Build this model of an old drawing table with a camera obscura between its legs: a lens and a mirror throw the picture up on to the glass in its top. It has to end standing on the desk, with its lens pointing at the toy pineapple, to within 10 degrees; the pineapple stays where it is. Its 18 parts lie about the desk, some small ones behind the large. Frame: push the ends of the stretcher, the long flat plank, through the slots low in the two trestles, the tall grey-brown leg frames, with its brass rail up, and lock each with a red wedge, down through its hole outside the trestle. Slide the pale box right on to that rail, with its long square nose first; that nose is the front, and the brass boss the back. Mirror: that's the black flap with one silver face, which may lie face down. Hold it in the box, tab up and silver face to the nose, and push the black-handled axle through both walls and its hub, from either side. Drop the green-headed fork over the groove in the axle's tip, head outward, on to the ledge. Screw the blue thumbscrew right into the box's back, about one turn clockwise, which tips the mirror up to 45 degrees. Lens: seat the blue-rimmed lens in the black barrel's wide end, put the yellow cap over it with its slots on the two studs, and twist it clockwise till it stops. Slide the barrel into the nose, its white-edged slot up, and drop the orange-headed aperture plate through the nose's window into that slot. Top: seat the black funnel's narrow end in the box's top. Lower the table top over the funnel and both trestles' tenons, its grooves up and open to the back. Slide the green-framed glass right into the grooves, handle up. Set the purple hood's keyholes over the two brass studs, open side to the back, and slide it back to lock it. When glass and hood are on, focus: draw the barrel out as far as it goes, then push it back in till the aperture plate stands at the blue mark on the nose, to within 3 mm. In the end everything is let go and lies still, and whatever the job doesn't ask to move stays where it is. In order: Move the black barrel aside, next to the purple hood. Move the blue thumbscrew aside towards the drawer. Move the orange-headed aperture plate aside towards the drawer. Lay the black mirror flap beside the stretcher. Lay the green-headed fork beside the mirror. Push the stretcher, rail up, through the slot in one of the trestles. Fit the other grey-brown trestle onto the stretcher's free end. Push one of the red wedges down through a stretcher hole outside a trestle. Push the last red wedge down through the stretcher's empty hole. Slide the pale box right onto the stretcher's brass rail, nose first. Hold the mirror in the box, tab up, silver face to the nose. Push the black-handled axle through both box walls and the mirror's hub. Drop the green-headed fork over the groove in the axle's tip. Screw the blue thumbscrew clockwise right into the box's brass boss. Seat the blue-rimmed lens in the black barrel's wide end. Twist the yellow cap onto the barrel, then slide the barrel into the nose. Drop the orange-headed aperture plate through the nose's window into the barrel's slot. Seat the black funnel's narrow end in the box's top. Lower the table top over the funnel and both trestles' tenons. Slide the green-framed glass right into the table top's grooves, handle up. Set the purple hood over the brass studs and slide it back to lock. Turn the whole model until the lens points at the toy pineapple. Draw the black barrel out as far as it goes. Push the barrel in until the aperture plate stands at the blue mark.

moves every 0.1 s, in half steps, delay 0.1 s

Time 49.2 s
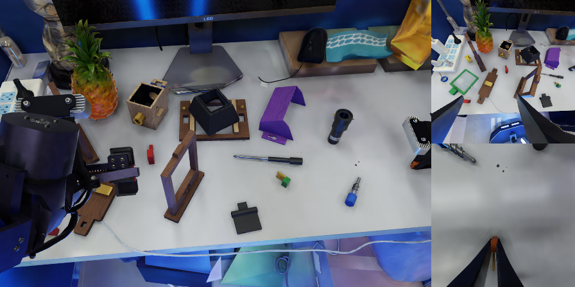C553 R609654349462593501503500600009 L458603318494565575600499510088

hold
hold
R500500500500500500516
R500500500500500500516
R500500500500500500513
hold
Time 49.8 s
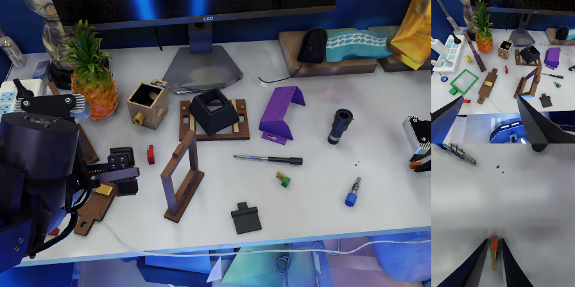C553 R609654349462592501503500600023 L458603318494565575600499510088

hold
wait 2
R509472498
R517444496498502500500
R486450488491512494507
R448470478485520488507
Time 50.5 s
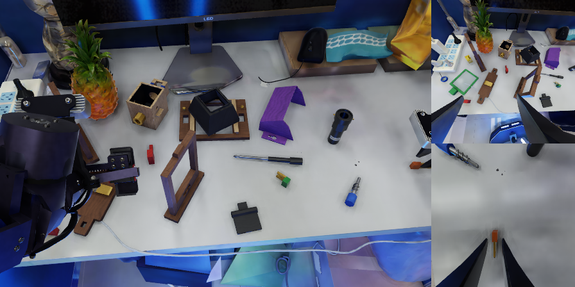C553 R611647348462593501506502600026 L458603318494565575600499510088

R425490479482526483510
R428498484486528480507
R449498489490526481500
R451498490492526482500
R441500487492528482500
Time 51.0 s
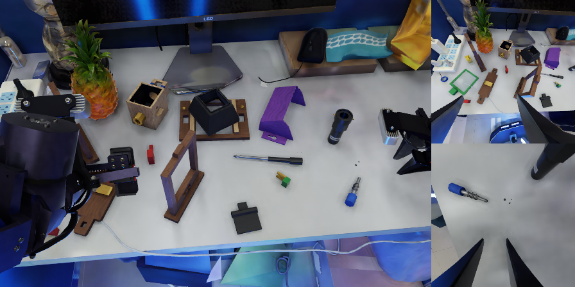C553 R592646343473596495526513596036 L458603318494565575600499510088

R445498488496526483500
R445498490498526483500
R443498490498530483500
R445500490500528484500
R441498489502530484500
